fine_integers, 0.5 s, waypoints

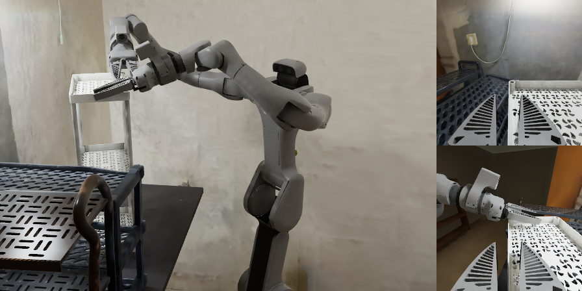R 338 -117 585, 36 85 -38, 92 -39 0, 48. L 478 -15 583, 88 -37 -31, -38 -92 0, 48. Base. Camera 1066 1421 969, -55 -76 -34, -81 58 0
33786,-11727,58539,-18275,-12100,-12285,4759,47755,-1517,58342,23237,-4617,16891,4778,0,0,0

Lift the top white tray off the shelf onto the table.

33923,-11405,57885,-18256,-12103,-12300,4708,48151,-1610,57844,23255,-4613,16942,4726,-14,-6,-4
